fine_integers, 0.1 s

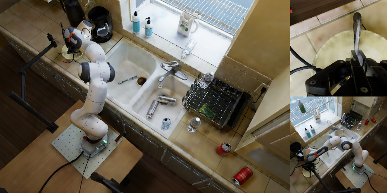R 331 618 64, -48 40 -78, 47 87 16, 9. Camera -113 -530 1410, 35 28 -89, 64 -77 1
33107,61847,6430,-5468,-24530,-4020,905

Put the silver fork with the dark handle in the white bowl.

33085,61847,5811,-5566,-24507,-4012,275
